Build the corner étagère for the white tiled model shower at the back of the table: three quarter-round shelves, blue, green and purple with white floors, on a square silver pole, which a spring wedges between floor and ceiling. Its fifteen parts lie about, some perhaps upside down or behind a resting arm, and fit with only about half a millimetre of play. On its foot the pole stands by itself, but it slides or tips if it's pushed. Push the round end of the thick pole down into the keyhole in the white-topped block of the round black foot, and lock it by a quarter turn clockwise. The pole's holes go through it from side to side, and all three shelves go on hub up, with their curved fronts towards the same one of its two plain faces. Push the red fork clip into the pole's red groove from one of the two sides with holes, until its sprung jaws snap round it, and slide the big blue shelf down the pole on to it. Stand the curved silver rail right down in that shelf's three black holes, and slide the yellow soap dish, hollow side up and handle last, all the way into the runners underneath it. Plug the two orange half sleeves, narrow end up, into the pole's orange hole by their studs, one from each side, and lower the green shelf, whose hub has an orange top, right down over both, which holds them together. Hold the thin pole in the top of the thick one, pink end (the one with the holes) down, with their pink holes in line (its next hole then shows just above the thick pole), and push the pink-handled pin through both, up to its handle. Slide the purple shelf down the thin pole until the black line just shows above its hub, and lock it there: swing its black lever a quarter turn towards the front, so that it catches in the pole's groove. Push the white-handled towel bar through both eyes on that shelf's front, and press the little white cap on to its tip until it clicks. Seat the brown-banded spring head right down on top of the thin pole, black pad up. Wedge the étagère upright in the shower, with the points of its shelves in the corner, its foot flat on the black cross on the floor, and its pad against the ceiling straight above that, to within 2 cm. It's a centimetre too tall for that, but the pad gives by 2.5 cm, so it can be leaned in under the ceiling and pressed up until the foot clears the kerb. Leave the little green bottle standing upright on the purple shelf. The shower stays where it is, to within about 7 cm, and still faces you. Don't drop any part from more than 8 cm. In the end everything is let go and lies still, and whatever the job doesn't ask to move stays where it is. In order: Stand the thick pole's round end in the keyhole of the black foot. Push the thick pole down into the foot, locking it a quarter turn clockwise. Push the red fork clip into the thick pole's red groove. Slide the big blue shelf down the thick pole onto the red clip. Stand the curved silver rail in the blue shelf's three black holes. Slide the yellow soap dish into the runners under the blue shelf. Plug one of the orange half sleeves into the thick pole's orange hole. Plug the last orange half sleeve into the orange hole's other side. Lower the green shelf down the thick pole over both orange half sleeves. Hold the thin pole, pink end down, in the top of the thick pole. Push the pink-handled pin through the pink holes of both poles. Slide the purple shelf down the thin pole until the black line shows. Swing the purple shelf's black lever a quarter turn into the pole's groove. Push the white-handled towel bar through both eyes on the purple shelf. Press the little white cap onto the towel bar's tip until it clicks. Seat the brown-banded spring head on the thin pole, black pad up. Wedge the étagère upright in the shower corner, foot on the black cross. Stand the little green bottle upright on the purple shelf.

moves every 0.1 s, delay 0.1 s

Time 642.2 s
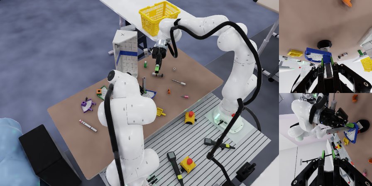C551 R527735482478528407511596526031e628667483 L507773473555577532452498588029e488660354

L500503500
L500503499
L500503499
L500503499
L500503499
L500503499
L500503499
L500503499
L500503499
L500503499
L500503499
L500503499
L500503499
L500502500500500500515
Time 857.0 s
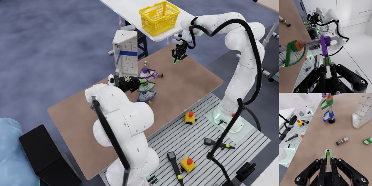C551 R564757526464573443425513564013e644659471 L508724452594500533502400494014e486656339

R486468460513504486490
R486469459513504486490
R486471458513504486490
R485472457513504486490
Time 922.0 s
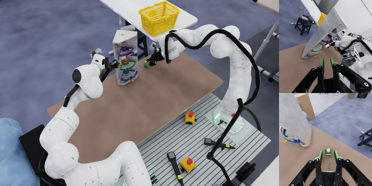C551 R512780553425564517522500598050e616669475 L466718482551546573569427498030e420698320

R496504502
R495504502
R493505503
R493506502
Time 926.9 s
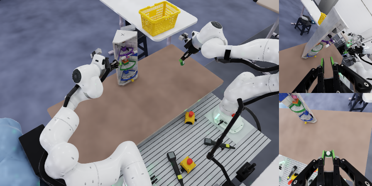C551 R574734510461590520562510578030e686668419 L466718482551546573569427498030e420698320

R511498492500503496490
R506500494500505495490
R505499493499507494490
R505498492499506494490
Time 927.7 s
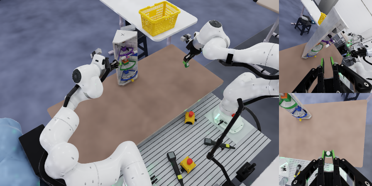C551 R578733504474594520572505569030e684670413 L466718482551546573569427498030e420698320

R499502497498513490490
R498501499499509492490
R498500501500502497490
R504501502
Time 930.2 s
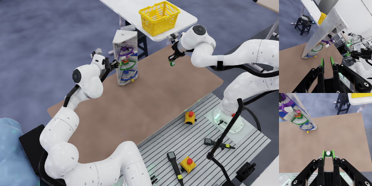C551 R548726500472588538580500560030e673662421 L466718482551546573569427498030e420698320

R480494502503500501490
R474491498504500502490
R462490496504501502490
R479495501
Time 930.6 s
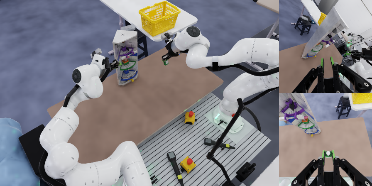C551 R536723499470586542580499559030e666660424 L466718482551546573569427498030e420698320

R479494501502500501490
R474492499503500502490
R463490496504500503490
R478495501
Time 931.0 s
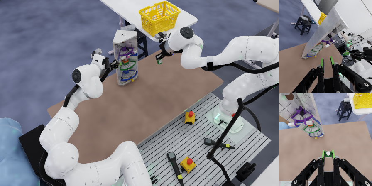C551 R526720498467583545580499560030e660658427 L466718482551546573569427498030e420698320

R479494502502501501490
R473492499503501501490
R461490498504500502490
R478495501
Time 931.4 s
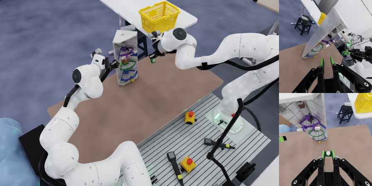C551 R515717498465581548580499560030e652657432 L466718482551546573569427498030e420698320

R480494502503501502490
R473492499504501502490
R462490499504500503490
R478495503
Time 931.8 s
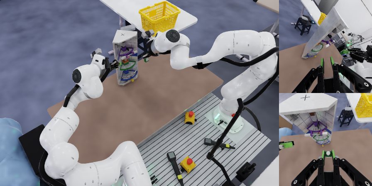C551 R504714497463577552580499559030e645657438 L466718482551546573569427498030e420698320

R480494504503501502490
R473492501504501502490
R462490502504501503490
R477495507
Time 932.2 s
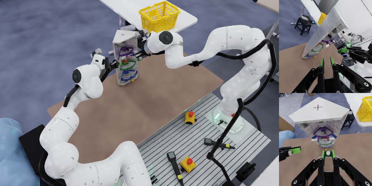C551 R494711499461574555581499559030e638657449 L466718482551546573569427498030e420698320

R479495507504501502490
R475492505506501503490
R464492509506501504490
R469498521504500503490
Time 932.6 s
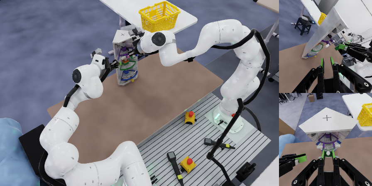C551 R483709502458569560581498558030e631660463 L466718482551546573569427498030e420698320

R478497521503500502490
R486496517502501502490
R487498513
R489501511502500501490
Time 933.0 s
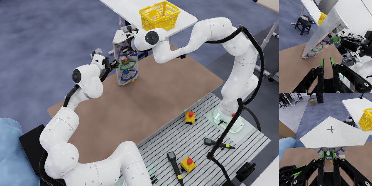C551 R476709509457566562581499558030e624664471 L466718482551546573569427498030e420698320

R491500510
R494499508
R494499507
R494500507
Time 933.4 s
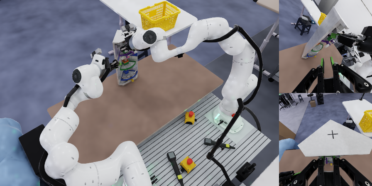C551 R473709513456565562581499558030e621666474 L466718482551546573569427498030e420698320

R494500506
R495500506
R495500505
R497500503
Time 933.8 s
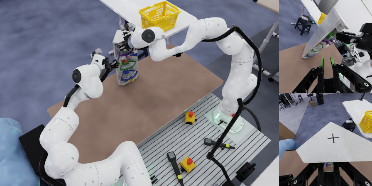C551 R472709515456565562581499559030e620667475 L466718482551546573569427498030e420698320

R498500502
R499501502
R499501502
R499501502
R499501502
R499501502
R500501502
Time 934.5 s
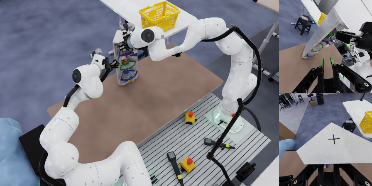C551 R471708515456565562581499559030e619668475 L466718482551546573569427498030e420698320

R500501502
R500501502
R500501502
R500501502
R500501502
R500504501
R501507501
R501507501
R501509501
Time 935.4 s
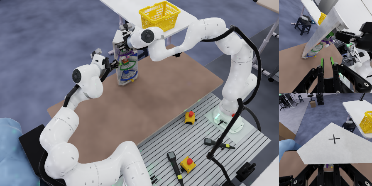C551 R471709514456564563581499559030e619668475 L466718482551546573569427498030e420698320

R502511502499500499490
R502512502
R503512503
R503513504
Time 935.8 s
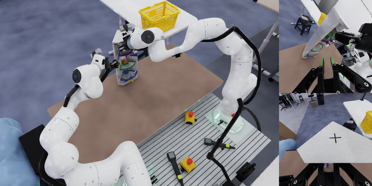C551 R470710514455564562581499559030e619668475 L466718482551546573569427498030e420698320

R503514504
R499502498
R501501496
R501501497
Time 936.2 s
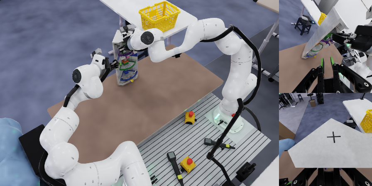C551 R471713516456565562581498559030e619668476 L466718482551546573569427498030e420698320

R501501497
R501501497
R501501497
R501501497
R501501498
hold
R501500499500500500514
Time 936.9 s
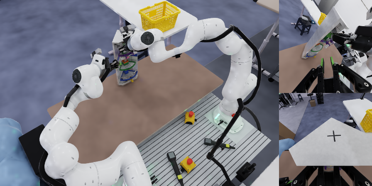C551 R471713515456565562581499559030e619668476 L466718482551546573569427498030e420698320

R500500499500500500506
R500500500500500500506
R500498501
R499498501
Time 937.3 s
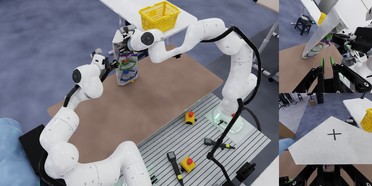C551 R472714515457565562581499558036e619668476 L466718482551546573569427498030e420698320

R499498501
R499497501
R499497501
R499497501
R499497501
R499497501
R499498501
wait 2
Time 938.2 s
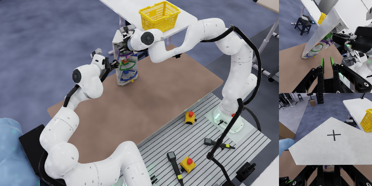C551 R471713515456565562581499558036e620667474 L466718482551546573569427498030e420698320

R506491492
R512482483
R518476477
R518478479
R516482481
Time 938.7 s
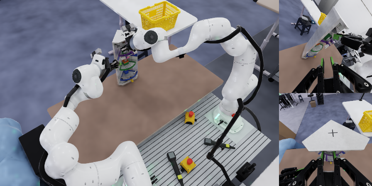C551 R476704507456565563581499558036e624664469 L466718482551546573569427498030e420698320

R516482481
R517480480
R517480480
R510490489
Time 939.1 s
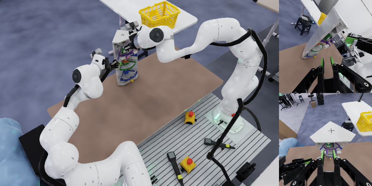C551 R482695498456565562581499559036e630660462 L466718482551546573569427498030e420698320

R504500498
R499505502
R499501502
hold
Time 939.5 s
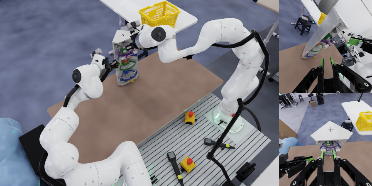C551 R483695498456565562581499559036e631659460 L466718482551546573569427498030e420698320

hold
hold
hold
hold
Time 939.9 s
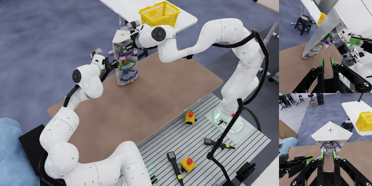C551 R483695498456565562581499559036e631659460 L466718482551546573569427498030e420698320

hold
hold
hold
hold
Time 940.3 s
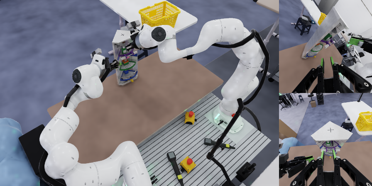C551 R483695498456565562581498559036e631659460 L466718482551546573569427498030e420698320

hold
hold
hold
hold
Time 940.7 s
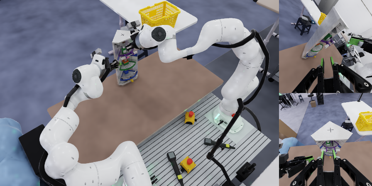C551 R483695498456565562581499558036e631659460 L466718482551546573569427498030e420698320

hold
hold
hold
hold
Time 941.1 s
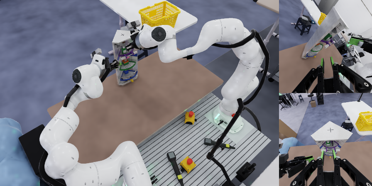C551 R483695498456565562581499558036e631659460 L466718482551546573569427498030e420698320

done
